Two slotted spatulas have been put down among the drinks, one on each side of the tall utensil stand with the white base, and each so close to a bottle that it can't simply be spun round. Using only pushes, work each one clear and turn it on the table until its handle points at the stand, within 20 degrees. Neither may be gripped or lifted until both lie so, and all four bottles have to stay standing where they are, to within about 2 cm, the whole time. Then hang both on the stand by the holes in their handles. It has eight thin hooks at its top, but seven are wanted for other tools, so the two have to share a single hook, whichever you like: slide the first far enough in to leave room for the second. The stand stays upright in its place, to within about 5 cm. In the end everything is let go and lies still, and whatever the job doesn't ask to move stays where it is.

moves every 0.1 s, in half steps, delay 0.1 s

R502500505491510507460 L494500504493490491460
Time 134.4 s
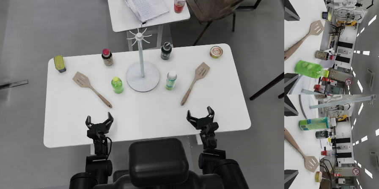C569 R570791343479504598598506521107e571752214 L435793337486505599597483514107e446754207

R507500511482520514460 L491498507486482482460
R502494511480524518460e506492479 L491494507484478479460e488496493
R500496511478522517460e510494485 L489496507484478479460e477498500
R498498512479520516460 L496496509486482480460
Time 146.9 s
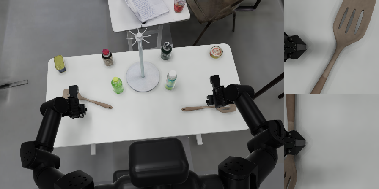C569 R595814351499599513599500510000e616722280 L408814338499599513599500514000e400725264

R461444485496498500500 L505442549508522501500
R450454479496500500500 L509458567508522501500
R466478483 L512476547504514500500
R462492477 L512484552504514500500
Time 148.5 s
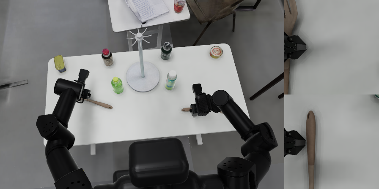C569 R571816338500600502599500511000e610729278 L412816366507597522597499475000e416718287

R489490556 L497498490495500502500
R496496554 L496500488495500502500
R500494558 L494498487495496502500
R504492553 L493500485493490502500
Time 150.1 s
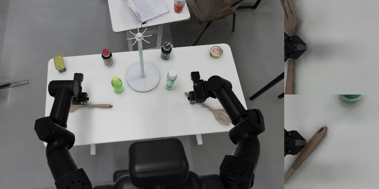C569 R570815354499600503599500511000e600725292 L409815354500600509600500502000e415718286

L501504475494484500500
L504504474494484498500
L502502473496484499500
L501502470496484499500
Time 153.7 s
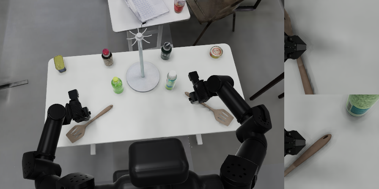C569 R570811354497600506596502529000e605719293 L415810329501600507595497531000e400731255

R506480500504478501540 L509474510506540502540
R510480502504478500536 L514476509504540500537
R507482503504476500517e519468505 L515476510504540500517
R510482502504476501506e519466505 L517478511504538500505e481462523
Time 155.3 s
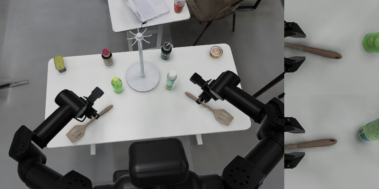C569 R579803355487599510565501576044e617705291 L428804334512599511576498435045e393712267

R511508500502486501500 L511504506502526501500
R509510499502486501500 L513506505504526500500
R506506500503492499500 L509502504503516499500
R504502500
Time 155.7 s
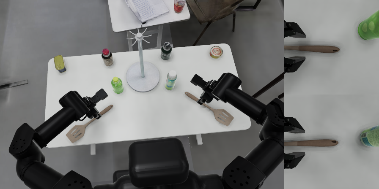C569 R580805355485598510557501582044e618704290 L431805335514598510563499423045e392710268

L499498504
hold
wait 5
R488514508 L512514507
R480526514 L520524514
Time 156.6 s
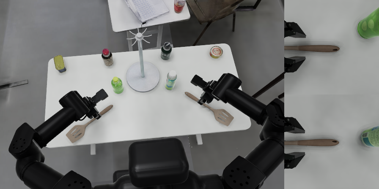C569 R581805356486598510557499582044e618705290 L431805336514598511563500422045e393710269

R479526511 L524524511
R490524505 L514526503
R495524502 L508526501
R494526498 L505526498
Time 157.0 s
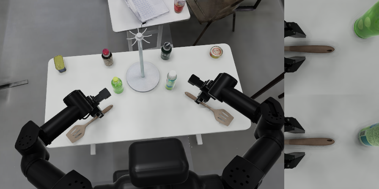C569 R578809358486598511557499582044e614707292 L434809338514598511562500422045e396712271

R494522498 L505520498
R496518499 L505518498
R497514501 L505514498
R498516499 L503516497
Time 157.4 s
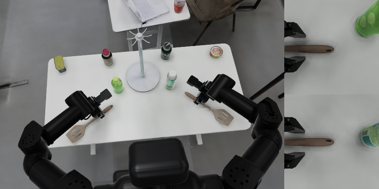C569 R577813358486598511557499582044e613709293 L434812338514598511562500422045e397714272

R497518497 L501518496
R497514497 L501516496
R499508497499498502460 L501508496499500502460
R498504499499498502460 L501504496499500502460
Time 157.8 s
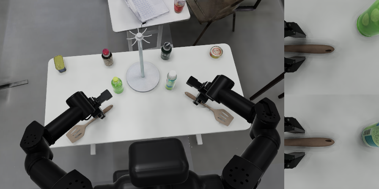C569 R577815359486598511557499582039e612710293 L435815338514598511562500422039e398715272

R501504496498500499467 L501502496500500500468
R503504497498500499480 L501502498500500500479
R501502498498500499480 L501502498500500500479
R501502498500500500480 L501502498500500500479
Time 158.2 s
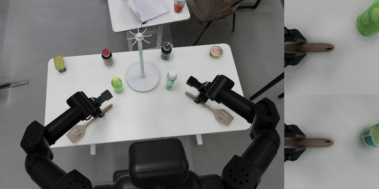C569 R577815359485598510556500583021e612710293 L435815338513599511562500422023e398715272

hold
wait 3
R504464495 L496464494
R509426493 L492426493
R513398501 L485400501
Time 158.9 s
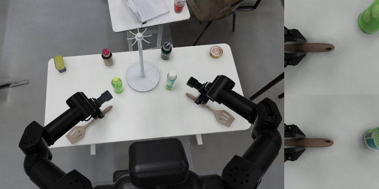C569 R578812356486599509556500583021e614708292 L435812336513599509562499422023e397714271

R512394502 L481394499
R507434503 L485434501
R499470508 L493472508
R494492504 L500494504
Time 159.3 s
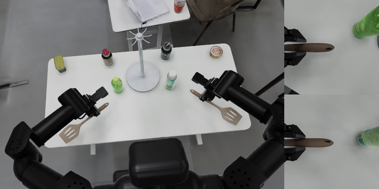C569 R581798356486599510556500583021e620701289 L432797335513599510562500422023e391707268

R496492505 L501496503
R496492505 L501496503
R496492505 L499496502
R497494503
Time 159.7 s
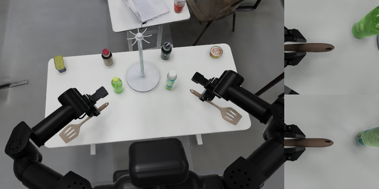C569 R580797356486598510556500583021e620701289 L432797335513599511562500422023e391707268

R499496502
hold
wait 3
R497478501511504511490 L507462505512494492490
R497458503520508520490 L512422509525488484490
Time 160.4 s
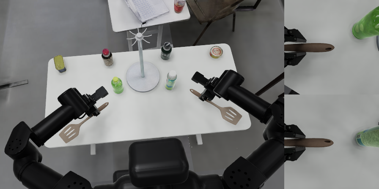C569 R580796356484598512557499582021e621700288 L432795336514598512563500422023e390706267

R504450500524510526490 L516406515531486480490
R501452496524508526490 L525412512531486480490
R501452496523508524490 L539418515531486480490
R499452497523508524490 L547424518531486482490
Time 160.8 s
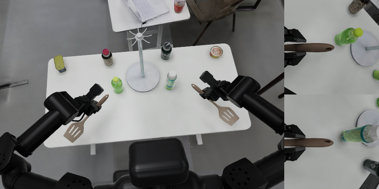C569 R579785358468590530562496579021e630696276 L438777339525590535571507430023e384702257

R496452499524508526490 L555432523529486481490
R497456497522508526490 L561436525529486481490
R495456496522508526490 L567442526529486479490
R494456498523510524490 L574448526529488479490
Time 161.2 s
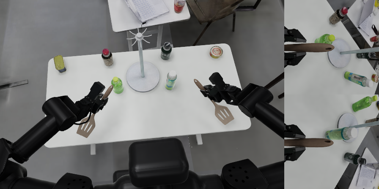C569 R577774359454575547567495574021e636692266 L449762345532576557579511440023e382701252

R493462495519508522490 L570460524526488482490
R491470495518506520490 L569468522523490483490e518546509
R494478498515506516490 L558476516518492486490e519544507
R491478496513506516490 L560480516516492485490
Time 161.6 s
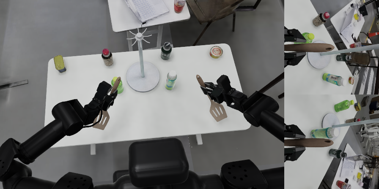C569 R574765359446559560571494570021e638689259 L462753351534560573585513450023e384707253

R488472498514506518490 L564480522521492484490
R488476498513506516490 L561482521518494486490
R490478498515506516490 L562490517516492485490
R485474501516506519490 L564486524521490484490
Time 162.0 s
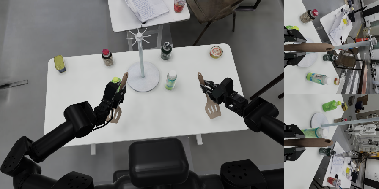C569 R572758360442544568575495567021e639689257 L473747356534545583589511457023e389715256

R487480499513506516490 L564492518516492485490
R483480500513504516490 L562494522516492485490
R480476503516506519490 L567490527521490484490
R482482502515506516490 L562496522516492485490
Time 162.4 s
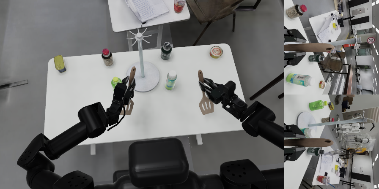C569 R569751361440528575578497563021e639691258 L484743362532528591593508465023e398725260

R480484501513504516490 L562500523516494485490
R480482503514504518490 L557498530518492486490
R478484502513504516490 L557504526516492487490e571552510
R485498499507504509490 L537506514510496491490e549536501
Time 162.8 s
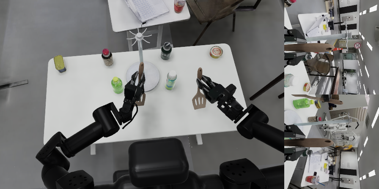C569 R565745362440511579580500560021e637695260 L495741368528512595596504471023e409735264

R489496500506502507490 L524506516505496491490
R489494502507502509490 L517502522509494493490
R489494502507502509490 L519500522509496493490
R489500500504502506490 L518506515507496494490
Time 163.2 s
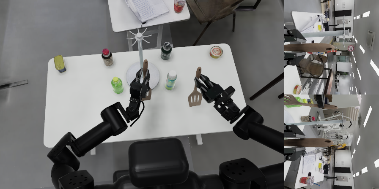C569 R562743363441503581581502559021e636698262 L500741372525504597597501475023e418740265

R494500500505502504490 L515504512504496495490
R494498500505502504490 L514504509504498495490
R494500500502502505490 L511502511506498496490
R494500500502502505490 L512504509
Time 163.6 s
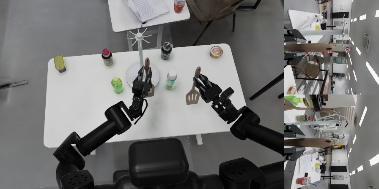C569 R561742363442498582581502558021e635701264 L502741375523499597597499477023e422742266

R493500502503502503490 L514504508503498497490
R496502500 L511500506
Re498510493 L506502500
Re500510494
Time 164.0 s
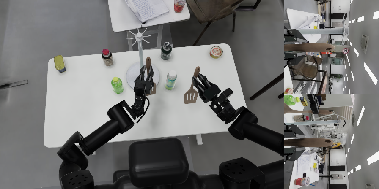C569 R560741363443495582582503557021e634702264 L503742377522497598598498478023e425743267

R499506497
R497506497
R497502497
hold
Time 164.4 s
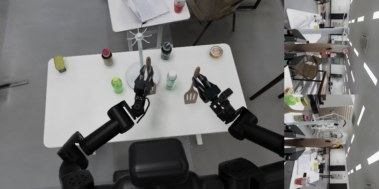C569 R560742363443496582582503557021e634703263 L503742377522497598598498478023e425743267

hold
hold
hold
L485488505498502499490
